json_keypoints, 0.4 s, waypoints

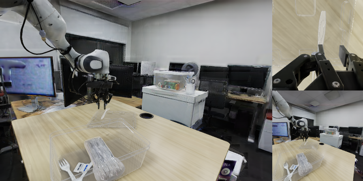R 655 38 56, 0 1 -100, -61 79 1, 33. Camera 141 -597 353, 79 57 -22, 59 -80 5
{"arm": {"points": [655.1, 36.9, 175.8, 671.3, 16.7, 55.6, 638.8, 59.0, 55.9]}}

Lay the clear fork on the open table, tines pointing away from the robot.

{"arm": {"points": [668.3, 24.8, 154.3, 683.0, 2.6, 34.3, 652.0, 46.7, 34.4]}}
